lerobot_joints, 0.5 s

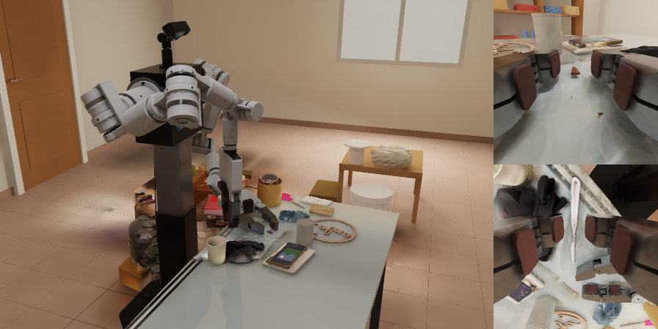R joints -150 -73 -34 105 -65 62 -147, 342 -204 80, -1 0 -100, -61 79 1, 41. L joints -67 -87 144 -85 136 26 -124, 458 -83 19, 80 -58 -12, -59 -81 -1, 58. Camera 939 -1681 895, -32 88 -34, 94 34 0
{"right_j1.pos": -149.8, "right_j2.pos": -72.9, "right_j3.pos": -34.1, "right_j4.pos": 105.0, "right_j5.pos": -64.9, "right_j6.pos": 62.1, "right_j7.pos": -147.4, "right_grip.pos": 41, "left_j1.pos": -66.6, "left_j2.pos": -86.8, "left_j3.pos": 144.4, "left_j4.pos": -84.8, "left_j5.pos": 135.6, "left_j6.pos": 26.3, "left_j7.pos": -124.2, "left_grip.pos": 56}

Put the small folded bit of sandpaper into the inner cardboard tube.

{"right_j1.pos": -149.8, "right_j2.pos": -72.9, "right_j3.pos": -34.1, "right_j4.pos": 105.0, "right_j5.pos": -64.9, "right_j6.pos": 62.1, "right_j7.pos": -147.4, "right_grip.pos": 40, "left_j1.pos": -66.7, "left_j2.pos": -86.8, "left_j3.pos": 144.4, "left_j4.pos": -84.6, "left_j5.pos": 135.7, "left_j6.pos": 26.5, "left_j7.pos": -124.4, "left_grip.pos": 35}
